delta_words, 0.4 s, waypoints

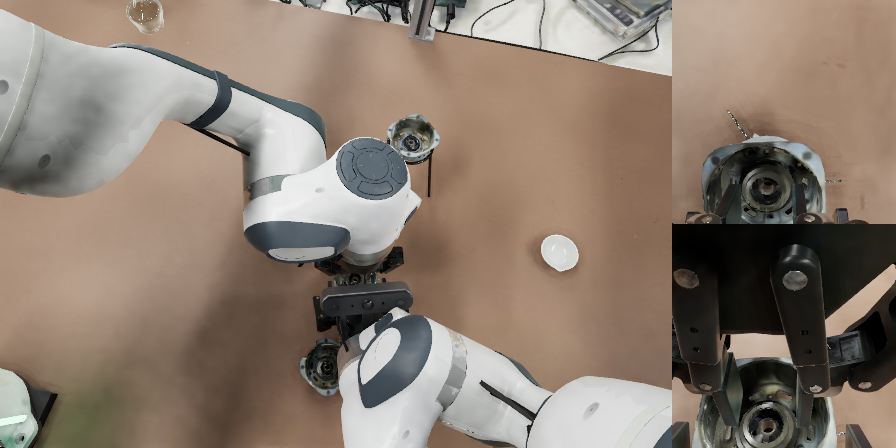R 38 726 196, -4 66 75, 100 0 6, 87. L 37 705 210, 1 100 0, 100 -1 4, 34. Camera 757, 0 92 39, 100 0 0

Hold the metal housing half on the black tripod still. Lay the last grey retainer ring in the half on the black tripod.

R right 1 up 19 near 11 tipaway 0 open 1 L left 47 up 44 away 63 cw 7 close 1
